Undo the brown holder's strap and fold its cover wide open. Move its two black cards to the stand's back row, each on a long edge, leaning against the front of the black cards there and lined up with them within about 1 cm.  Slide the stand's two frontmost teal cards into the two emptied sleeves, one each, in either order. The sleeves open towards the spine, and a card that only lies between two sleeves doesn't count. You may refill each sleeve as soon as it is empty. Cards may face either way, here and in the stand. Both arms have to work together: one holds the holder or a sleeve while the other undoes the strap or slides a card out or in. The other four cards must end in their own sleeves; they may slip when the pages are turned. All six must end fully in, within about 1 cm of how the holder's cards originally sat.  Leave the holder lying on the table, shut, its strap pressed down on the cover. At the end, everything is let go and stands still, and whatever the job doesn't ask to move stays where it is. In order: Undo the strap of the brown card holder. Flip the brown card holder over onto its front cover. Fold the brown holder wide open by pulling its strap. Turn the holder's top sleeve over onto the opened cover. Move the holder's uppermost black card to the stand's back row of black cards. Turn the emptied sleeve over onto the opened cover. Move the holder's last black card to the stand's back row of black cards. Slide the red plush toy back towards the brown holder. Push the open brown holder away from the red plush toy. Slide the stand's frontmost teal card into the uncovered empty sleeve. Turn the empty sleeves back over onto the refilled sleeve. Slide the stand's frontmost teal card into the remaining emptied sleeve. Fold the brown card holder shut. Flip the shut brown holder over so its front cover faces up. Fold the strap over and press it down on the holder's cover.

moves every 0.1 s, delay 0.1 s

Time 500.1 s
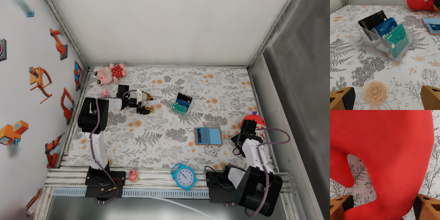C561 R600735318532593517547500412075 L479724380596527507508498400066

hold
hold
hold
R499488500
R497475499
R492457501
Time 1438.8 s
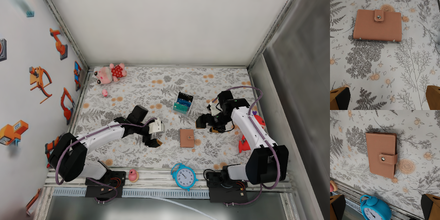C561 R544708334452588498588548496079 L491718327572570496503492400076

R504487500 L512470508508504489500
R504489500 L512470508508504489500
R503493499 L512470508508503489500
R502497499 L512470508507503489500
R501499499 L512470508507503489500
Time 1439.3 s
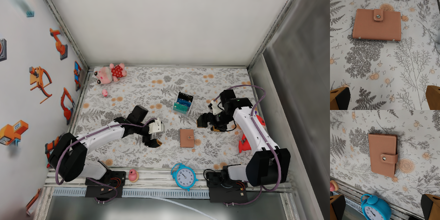C561 R545705334452588500588548498079 L491718327572570496503492400076

L512470508507503489500
R500500500 L500500500500500500500
hold
hold
L502498502
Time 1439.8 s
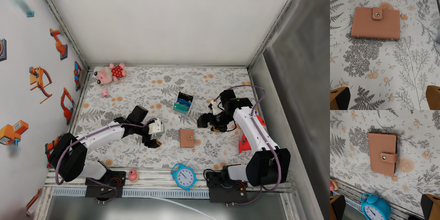C561 R545705334452588500588548498079 L490719326571571495503491400076

L503496503
L502497503
L501499501501500499500
L500500500500500500500
hold
L501497502
L502497502
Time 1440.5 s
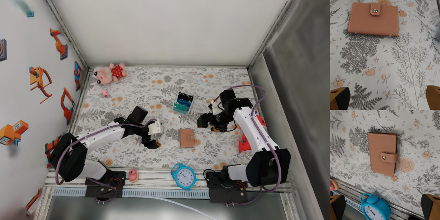C561 R545705334452588500588548498079 L489720325570571495503489401076

L502496503
L503496503
L503496503
L503496503
L503496503
L503496503
L503496503
L503496503
L503496503
L503496503
L503496503
L502496503
L502497503
L502497503
L502497503
L502497503
L502497502
L502497502
L502497503
L502497503
L502497502
L502497503
L502497503
L502497503
L502497503
L502497503
L502497502
L502497502
L502497502
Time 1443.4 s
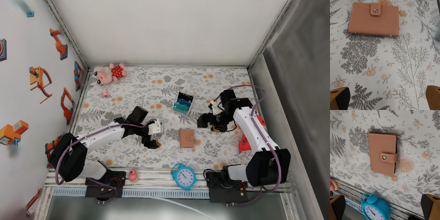C561 R545705334452588500588548498079 L490719325570571495503490401076

L501498501
L501498501
L501498501
L501498501
L501498501
L501498501
L501498501
L501498501
L501498501
L504491503502501497500
L506486505504501495500
R499501500499500499500 L507483505504502494500
L506486503503502494500
L506485502503502494500
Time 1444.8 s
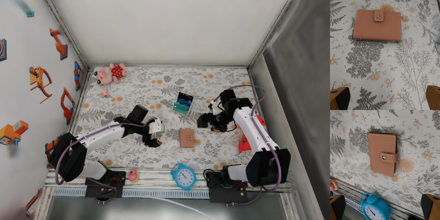C561 R545705334452588500588548498079 L491717327572569497503493400076

L505486502504502494500
L505485502504502494500
L505483503504502494500
L505483503504502494500
L505483503504502494500
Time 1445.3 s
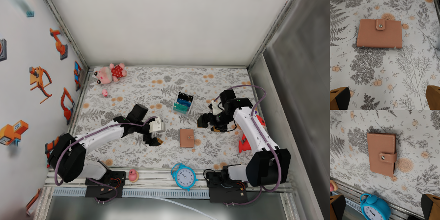C561 R545705334453588500588547497079 L493714328575566498501495400076

L503486501504502495500
L502489500503502496500
L501491500502502497500
L501493500502502497500
L501493500502502498500
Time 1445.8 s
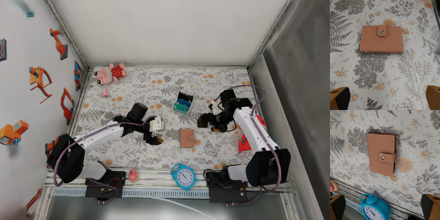C561 R545705334453588500588547497079 L494712329577564498501497400076

L501494499
L501494499
L500495498
L500496498
L500496498
L500496498
L500496498
L500496498
L500496498
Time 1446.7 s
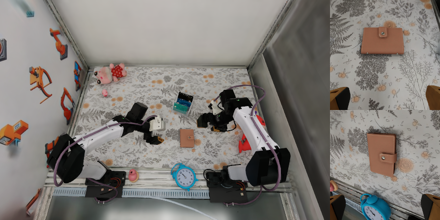C561 R545705334453588500588547497079 L494711329577564498500498400076

L500497498
L500498499
hold
hold
hold
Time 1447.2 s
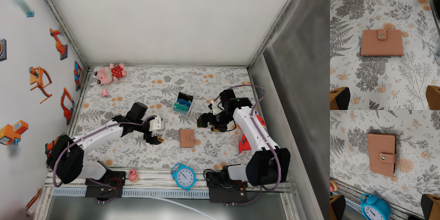C561 R545705334453588500588547497079 L494710329578563498499498400076

hold
hold
hold
hold
hold
